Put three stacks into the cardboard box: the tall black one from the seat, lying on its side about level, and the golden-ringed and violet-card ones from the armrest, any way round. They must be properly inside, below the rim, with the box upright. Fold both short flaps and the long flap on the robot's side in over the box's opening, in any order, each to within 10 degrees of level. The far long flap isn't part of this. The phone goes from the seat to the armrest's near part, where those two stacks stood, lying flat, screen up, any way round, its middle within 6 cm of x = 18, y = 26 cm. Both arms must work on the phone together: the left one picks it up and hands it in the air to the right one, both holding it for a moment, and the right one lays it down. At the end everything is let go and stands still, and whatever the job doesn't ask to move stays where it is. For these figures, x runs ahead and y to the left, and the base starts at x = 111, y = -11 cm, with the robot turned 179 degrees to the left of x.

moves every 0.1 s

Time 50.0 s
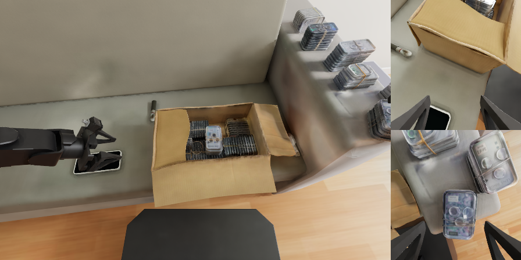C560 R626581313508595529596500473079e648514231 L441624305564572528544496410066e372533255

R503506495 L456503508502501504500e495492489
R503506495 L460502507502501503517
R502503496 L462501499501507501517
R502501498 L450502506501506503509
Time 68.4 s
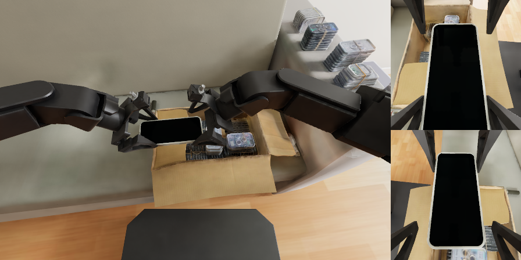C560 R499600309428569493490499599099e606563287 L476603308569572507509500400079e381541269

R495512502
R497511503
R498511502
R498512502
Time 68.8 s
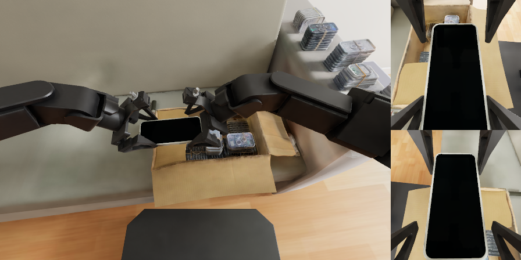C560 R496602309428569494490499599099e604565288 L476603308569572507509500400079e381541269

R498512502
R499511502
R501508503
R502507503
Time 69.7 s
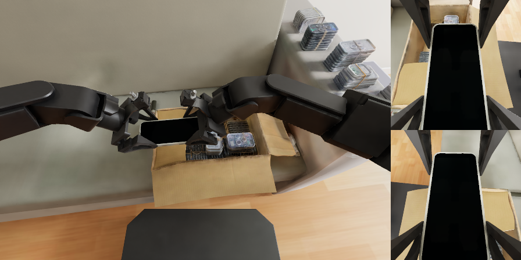C560 R495604309428569493490499599079e602566288 L476603307569572506509500400079e381541269

R502505503500501499460
R503506503500501498460
R503505503500501498460
R502505502
R502505502
R502505502
R502505502
R502505502
R502505502
R502505502
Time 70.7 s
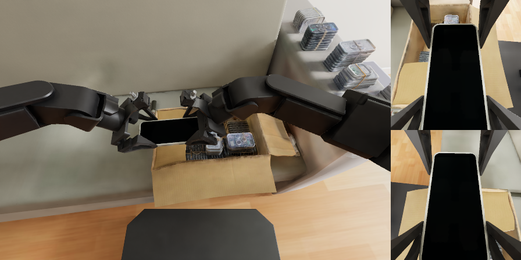C560 R495604309428569493490499599079e602566288 L476604307569572507509500400079e381541269

R502504502
R503504502
R503504502
R503504502 L501499500500500500522
R503504502 L501499500500500500522
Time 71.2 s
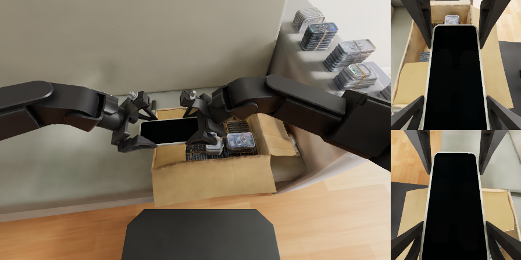C560 R496606309429571494490499599079e602566288 L476603308570572507510500400088e380541269

R503503501 L500500499500501500519
R499494500 L499502498
R498492501 L499503499
R498492501 L498503499
R498491500 L498503499
R498491500 L498503499
R498491500 L498503499
R498491500 L486498498
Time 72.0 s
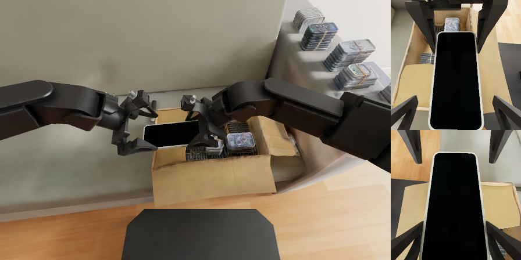C560 R497608309431572493490500600079e602566288 L476603307570571506509500400099e380540268

R498491500 L474493497
R513489501500501502490 L466493499
R528487503501502502490 L470494498501497501500
R528487504501503502490 L481497497
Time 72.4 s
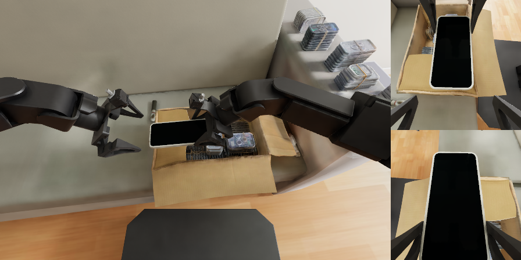C560 R503608311431572495493500600079e607564285 L466600306570571507510500401099e375535262

R527485502501505502490 L486502491500498499483
R525482497501506503490 L491506484501498497483
R524482494501505503490 L489511480499498498492
R530484497501507502490 L492513477499498497479
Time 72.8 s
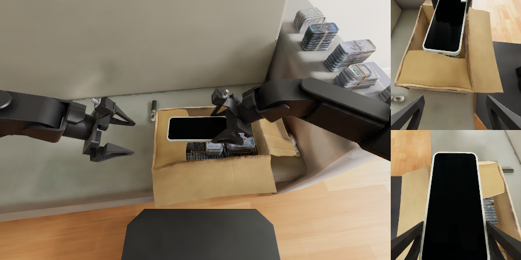C560 R515606312431573503503499600079e617561278 L462601302574567511513502401075e373534256

R530481498501509502490 L495515477500497497479
R531480496502510502490 L495517471498497497490
R531481496502510501490e527490469 L495517471499497496480
R531482495502510502490 L496518470498497496480
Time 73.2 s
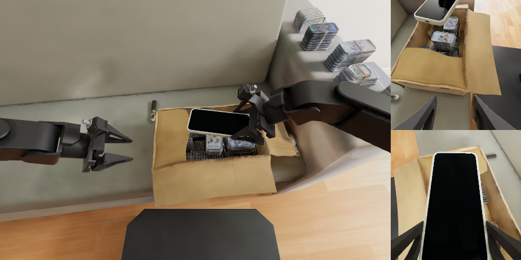C560 R529603313434573515521498598079e628557268 L461606295578561517519503402043e371534251

R530481496502510503490 L496519469498497497490
R532481496502510501490 L497519471499498497479
R531481497502511501490 L497520470498498496479
R530482495502510501490 L497520472498497497491
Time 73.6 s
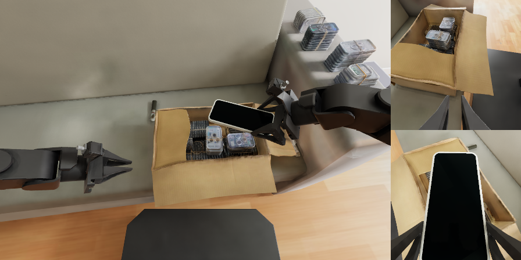C560 R544600313438573528538497592079e636550256 L460612286581555522524504403016e370535247

R530482495502510501490 L497522474497497498493
R531482496502510501490 L499523476498498497493
R530482497502510501490 L499525478498498497500
R531483497502510501490 L499529480497498498500
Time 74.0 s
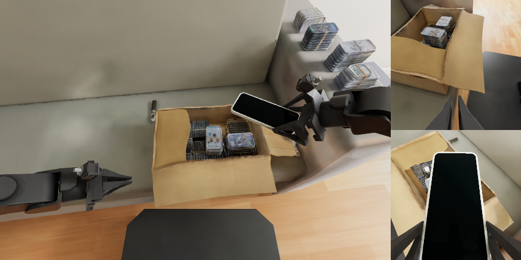C560 R559597314444573539554496584079e643541246 L460619279583550526528503404008e371539245

R530482497502510501490 L502532484498498498500e506525497
R531483497502510500490 L504532485499498498500e507527496
R530483497502510500490 L503531488499497498492
R530484497501511500490 L503531489499498498492
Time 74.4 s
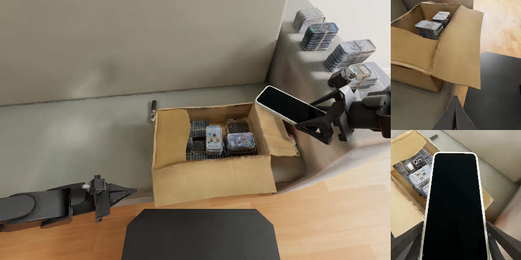C560 R574594314453573549568494573079e646531238 L461629275584545529532502405000e373547245

R528485497502510500490 L503532488499498498500
R528486497502510501490 L502523489
R530488495502511500490 L500513491
R527489496502510499490 L499506495
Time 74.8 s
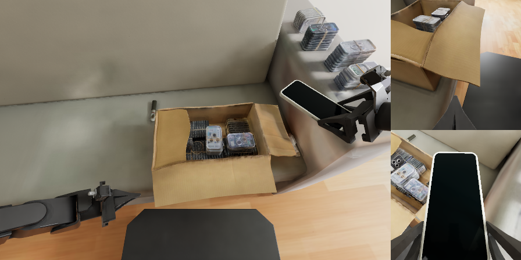C560 R588591314463572559580492560079e648520232 L462634273585544530533501406000e374552245

R526491493501511500490 L499506495
R526493493501512501490 L499506495
R523496491499509500490 L499506495
R523497492500510500490 L499506495
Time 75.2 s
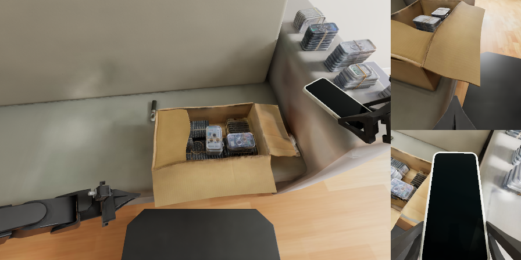C560 R600590313474571565589491545079e648512228 L462634273585544530533501406000e374552245

R528497493501513500490 L499506495
R525497491500510499490 L500504495
R520498493500508500490 L502502496
R518500495500508501490 L502501498
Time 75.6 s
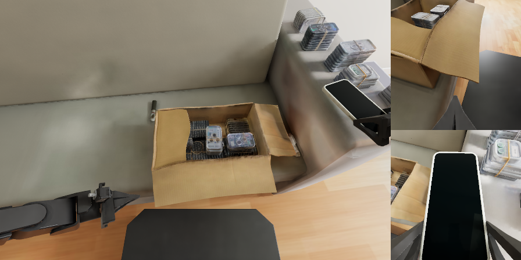C560 R610591310484571569595491531079e647507227 L461635272584545530533501406000e374553245

R520500496500508499490 L502500499
R518499497500507499490 L501500499
R514500499500505500490 L501500499
R513501501500504499490
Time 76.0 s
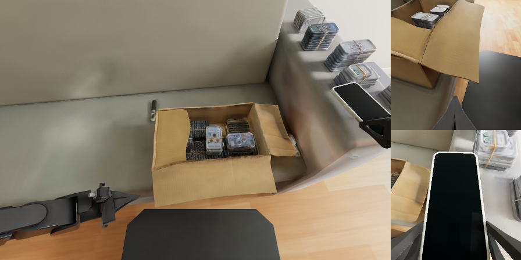C560 R615592309490571569597491524079e647505227 L462635272584545530533500406000e374553245

R513501501501504499490
R510502501501504500490
R508503500500504500490
R507502501500503500490
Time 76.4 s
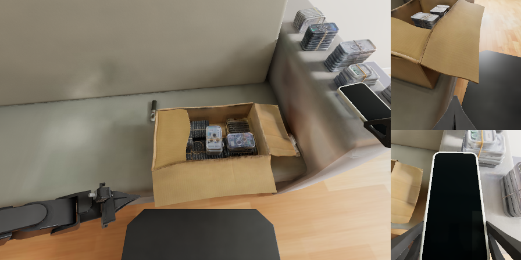C560 R619593309494571571597489519079e647505227 L462635272584545530533500406000e374553245

R507502501500503501490
R505501502
R503500502
hold
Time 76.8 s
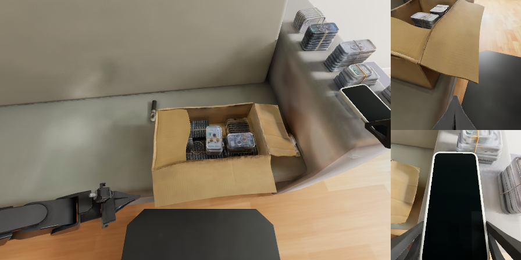C560 R620594309495571570598489517079e647506227 L462635272584545530533500406000e375553245

hold
R500498501
R500498501
R500498501
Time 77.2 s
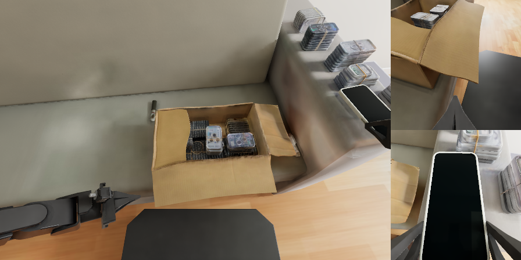C560 R620594309495571570598489517079e647506227 L462635272584545530533500406000e375553245

R500498501
R500498501
R500498501
hold
R500498501
R500498501
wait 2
R500502500
R501506500
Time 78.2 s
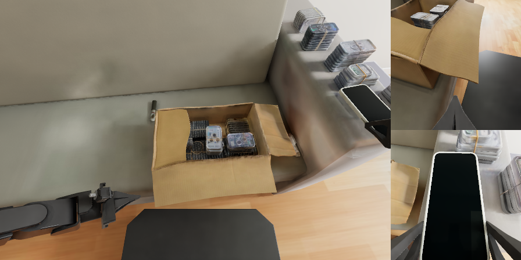C560 R620594309495571571598490517079e647506227 L462635272584545530533500406000e375553245

R500509500
R500512499
R500511498
R501511498
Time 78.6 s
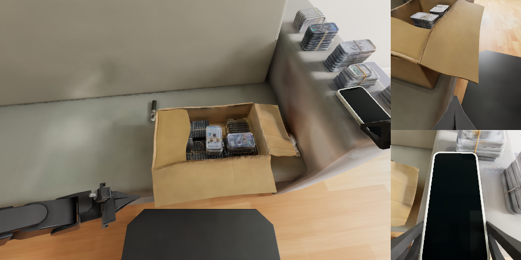C560 R620597310495570571598491516079e647509228 L462635272584545530533500406000e375553245

R501510498
R501511499
R500507499500500499517
R500504499500500499517
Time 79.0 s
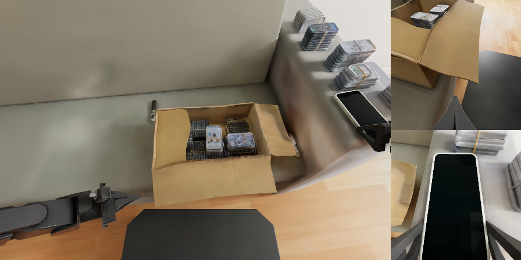C560 R621600310496570571598490515086e648511229 L462635272584545530533500406000e375553245

R500502498500499499516
R499502498
R500502497
R499502497
R500502497
R499502497
R500502497
R498488497
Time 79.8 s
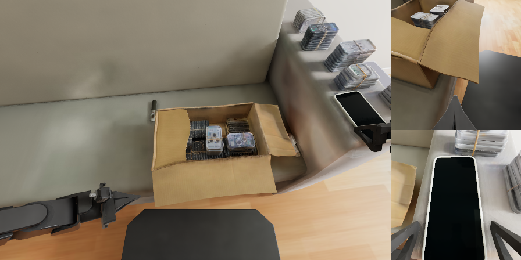C560 R621600310496570571598490515095e647510229 L462635272584545530533500406000e375553245

R497474497
R482473497500494501487
R465477500503489503487
R455493498502487504472
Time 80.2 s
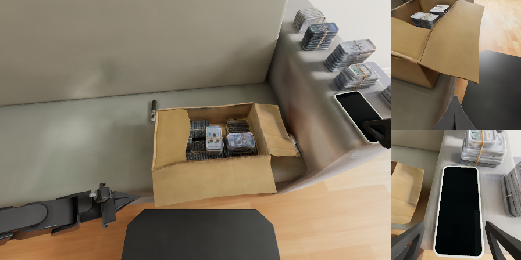C560 R617593309491570571597490522075e647506227 L462635272584545530533500406000e375553245

R452500497502486505479
R452502498502486506491
R454502497502486505479
R454503497502486505478
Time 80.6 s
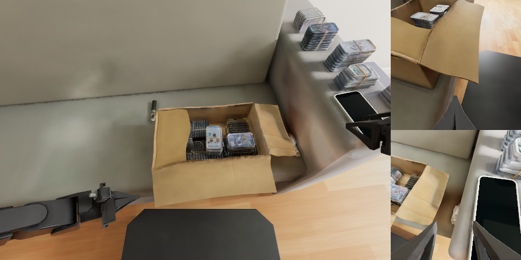C560 R601595309475567570592495538042e648511229 L462635272584545530533500406000e375553245

R454503497502486506490
R457507493503488505482
R460510491503490504482
R465512488500492504492
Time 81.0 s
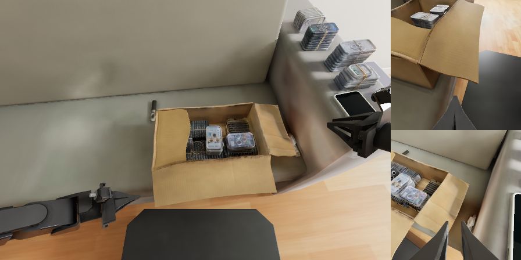C560 R587597309462561569586497550017e648520232 L462635272584545530533500406000e375553245

R474521481500497504494
R482528476501501502493
R481533470497500502500
R480531471498501503500
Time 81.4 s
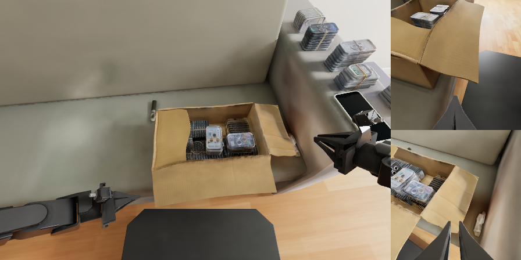C560 R584607304463558573588497547011e647528234 L462635272584545530533500406000e375553245

R485530474500503502500
R484534470498503503500
R488522479498501502500
R492523485500502502489e496525493
